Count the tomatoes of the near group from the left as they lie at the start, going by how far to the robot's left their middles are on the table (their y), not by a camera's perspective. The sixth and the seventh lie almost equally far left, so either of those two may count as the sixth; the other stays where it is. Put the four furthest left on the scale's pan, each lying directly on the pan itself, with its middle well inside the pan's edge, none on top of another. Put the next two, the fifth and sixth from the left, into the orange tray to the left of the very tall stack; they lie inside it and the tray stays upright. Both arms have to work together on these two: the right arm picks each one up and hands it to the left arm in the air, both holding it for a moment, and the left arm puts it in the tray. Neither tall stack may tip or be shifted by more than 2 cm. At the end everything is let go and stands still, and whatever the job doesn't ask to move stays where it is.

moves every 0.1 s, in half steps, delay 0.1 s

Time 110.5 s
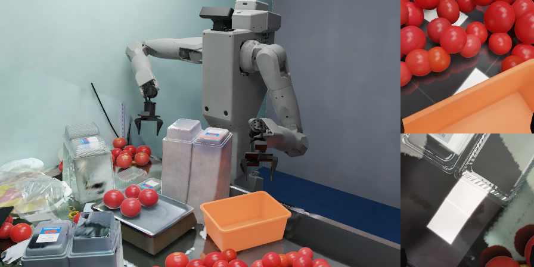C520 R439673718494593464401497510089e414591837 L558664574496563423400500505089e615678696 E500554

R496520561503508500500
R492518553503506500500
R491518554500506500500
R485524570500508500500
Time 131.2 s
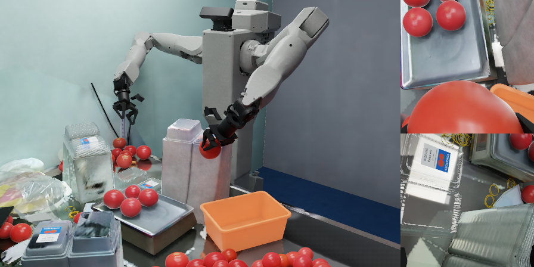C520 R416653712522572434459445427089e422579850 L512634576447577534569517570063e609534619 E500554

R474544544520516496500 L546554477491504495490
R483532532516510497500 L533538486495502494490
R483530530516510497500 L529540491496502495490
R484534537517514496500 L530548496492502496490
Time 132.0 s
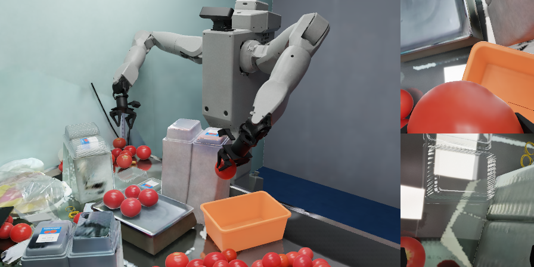C520 R409665723516582446446461425089e422577851 L525653572454584529574519565063e610539617 E500554

R475546549520516496500 L536564512492504494490e491508495
R486532533513510497500 L527546511496504495490
R488532536515510496500 L524546514496504495490
R484540544517514496500 L526552510495502497490
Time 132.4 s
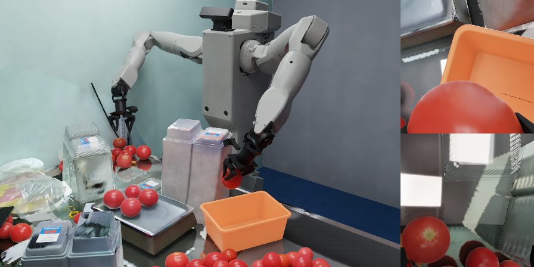C520 R405673732513588455438472427089e422577851 L531664574456586526576520562063e610541616 E500554

R478550552522516498500 L535562508492504494490
R487536537516510497500 L528546508498502494490
R490538535513508497500 L525550511498502494490
R488546539515512496500 L526560510495502497490
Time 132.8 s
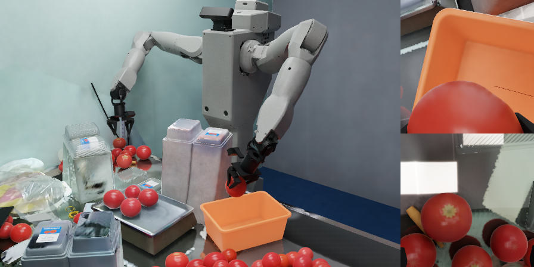C520 R402681740511593464431481430089e422578851 L536673576459588523578521559063e609544615 E500554

R482554544517514496500 L528566508493502495490
R490542535515510496500 L523550509498502494490
R499536514509506498500 L515542506
R503536503507504499500 L506536498496500498490
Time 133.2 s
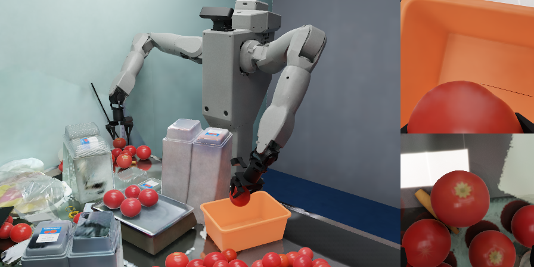C520 R399689746511595472426489433089e422581850 L540684578462590522580520557063e608549613 E500554

R506536498 L499534496
R504532499504502499500 L503530500
R504528502 L500526497
R503528503 L499526496
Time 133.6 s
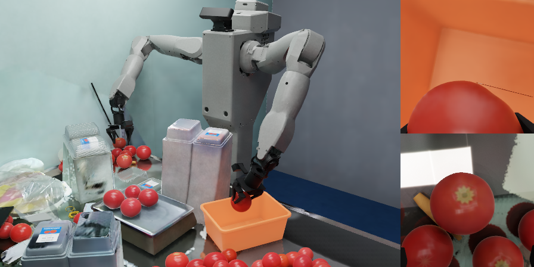C520 R399694745511596474425491435089e421585848 L541690578462590521579521557063e607552612 E500554

R503526503504502499500 L497524497
R501524502 L499524498499502498490e483514498
R501522502 L500522500e483512498
R503522500 L498520501
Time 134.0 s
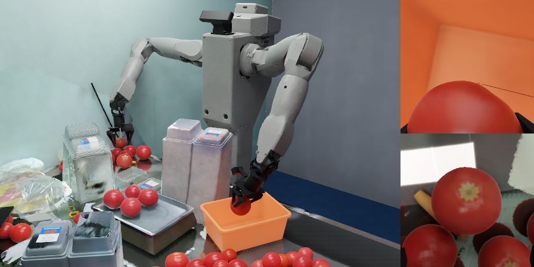C520 R399698746510597476424492435089e420588848 L541693577462590520580521556063e605555612 E500554

R501518502 L500514500
R501512502 L500510500
R503508500 L500506500
R501504502
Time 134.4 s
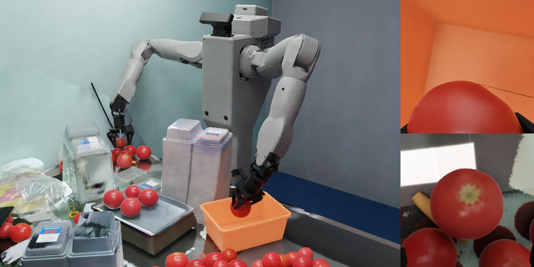C520 R400699746511597476424492435089e420590848 L541695577463591520580521556063e603556612 E500554

R501504502 L496500501e508506501
R501504502 Le513508500
R501506502
R501506502 L506506498
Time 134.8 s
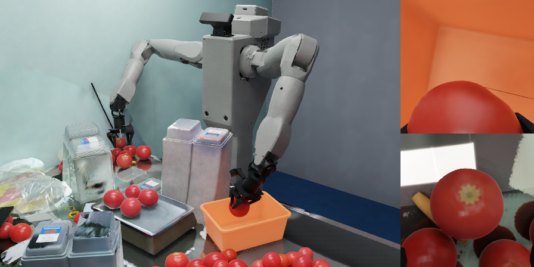C520 R400699746511597476424492435089e420590848 L540695577463590520580521556063e602556612 E500554

R501504502 L506506498
R503504500 L503504500e506504501
R501504502 L496500501e508506501
R501504502 L493500501
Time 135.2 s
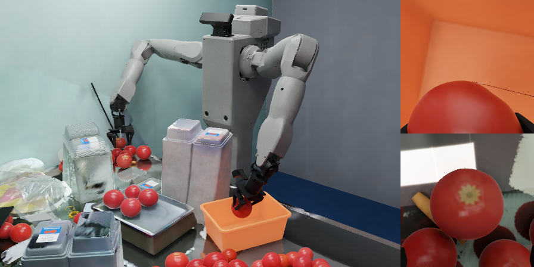C520 R400700746511597476424492435089e420590848 L541695577463591520580520556063e602556612 E500554

R501504502
R501504502 L502504499
R501504502
R500504503 Le508506501
